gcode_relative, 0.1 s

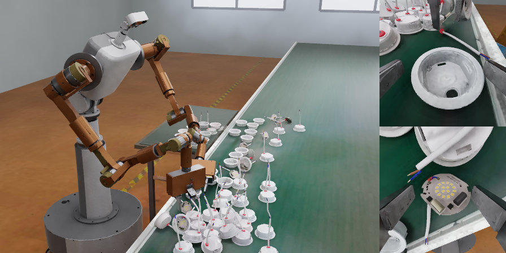R 494 -369 35, 0 -1 -100, -57 -82 1, 60. L 479 -232 29, 17 -89 -42, -98 -18 0, 84. Camera 991 -1671 874, -33 88 -34, 94 35 0

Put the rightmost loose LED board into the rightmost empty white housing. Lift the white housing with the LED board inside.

T1 G91 G1 X-0.6 Y1.5 Z-1.0 A0.2 B0.2 C0.3 S44.9
T2 G91 G1 X-0.5 Y0.0 Z-1.1 A0.2 B0.1 C0.2 S69.0
